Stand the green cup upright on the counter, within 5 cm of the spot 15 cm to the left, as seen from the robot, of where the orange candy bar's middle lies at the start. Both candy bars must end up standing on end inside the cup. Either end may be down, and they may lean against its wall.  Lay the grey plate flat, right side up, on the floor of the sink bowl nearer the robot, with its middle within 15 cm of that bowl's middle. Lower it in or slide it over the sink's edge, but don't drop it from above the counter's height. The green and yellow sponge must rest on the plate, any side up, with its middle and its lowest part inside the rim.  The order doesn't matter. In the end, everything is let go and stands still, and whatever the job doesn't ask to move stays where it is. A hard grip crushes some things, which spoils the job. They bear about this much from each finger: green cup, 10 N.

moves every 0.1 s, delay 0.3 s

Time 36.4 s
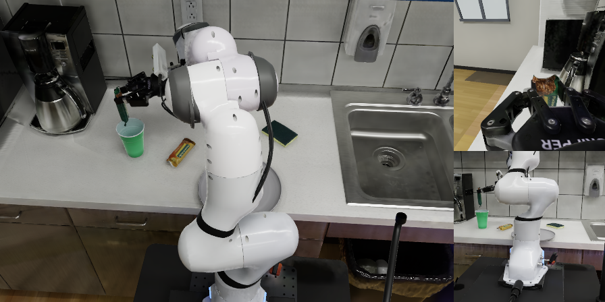C547 R412717507404523485485499599040e496637418

R500500498
R500501498
R499501498
hold
hold
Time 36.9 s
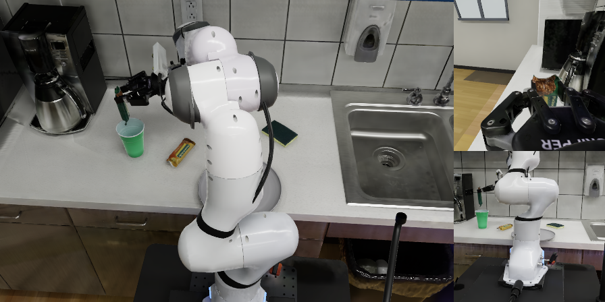C547 R412717507404523486485499599040e496636417

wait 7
R501506502
R501512502
R501524503
R500534504
R498543504
R497548505
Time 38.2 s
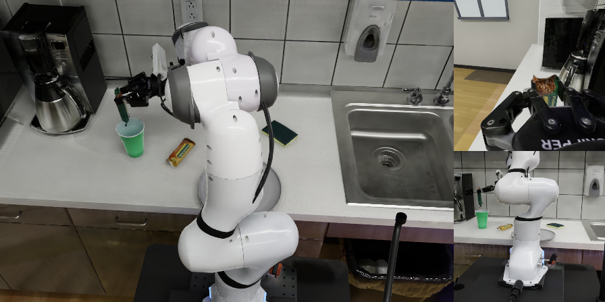C547 R412718506404524486486500599039e495637418

R496547504
R496541505502499502490
R495533506502500503490
R495521508502500503490
R495516510503500503490
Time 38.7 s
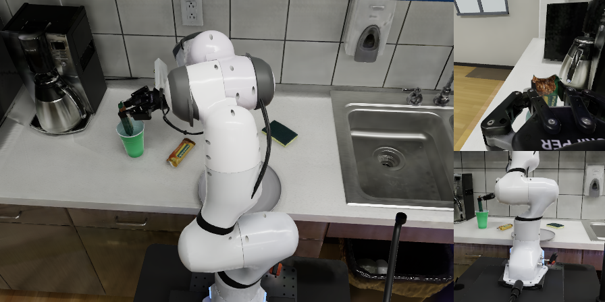C547 R413734505405526485485502599039e494641423

R495514511503501503490
R495513511503501504490
R495513510502501504490
R495513510502501504490
R496513510502501504490
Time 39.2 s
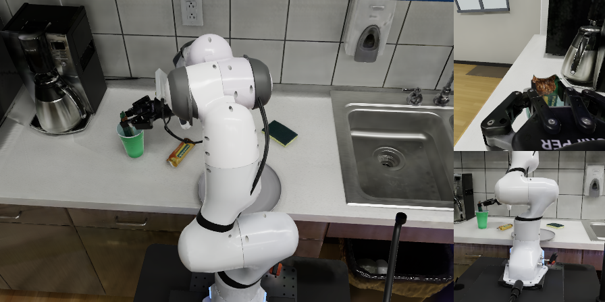C547 R413741505405526484484502599039e494644427

R496513510503501503490
R496511510503501503490
R495508510503501503521
R495505510503501504521
R495503510502501504521
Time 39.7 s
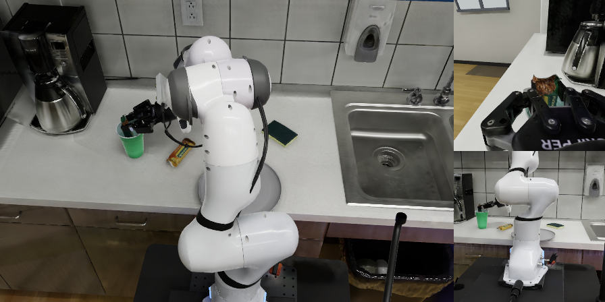C547 R413745504405526484484502599039e493645428

R496502510502501504513
R496502510502501504500
R496503510502501503500
R497503508502500503500
R498503505
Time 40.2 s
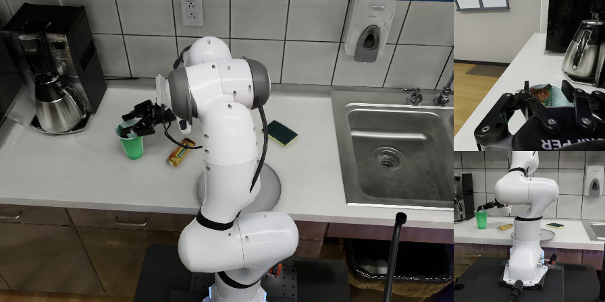C547 R412745505405526485485501599061e493646429

R500501503
hold
R501497499
R501496498
R501496497
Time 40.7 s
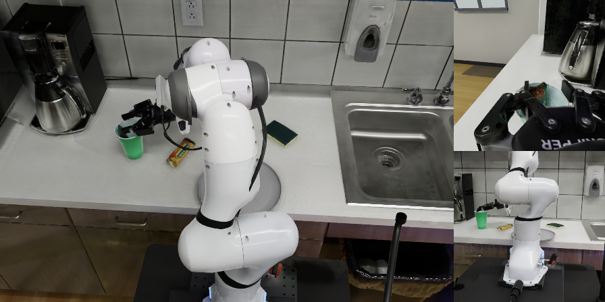C547 R411747507404525486485499599061e493648431

R501497497
R501498498
R501499498
R500499498
R500499498
